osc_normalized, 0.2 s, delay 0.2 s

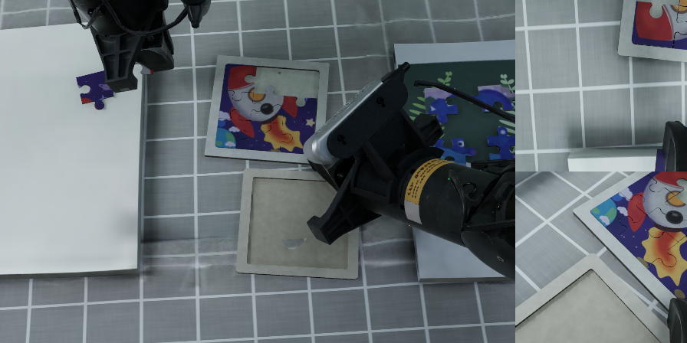R 319 -28 16, 54 55 -64, 71 -70 -1, 0. L 404 119 64, 3 -28 -96, -100 -2 -2, 7. Camera -25 19 711, 43 2 -90, 1 -100 -2

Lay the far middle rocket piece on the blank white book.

[0.000, 0.000, 0.000, 0.000, 0.000, 0.000, 1.00, -0.014, 0.149, -0.009, 0.000, 0.001, 0.012, 0.95]
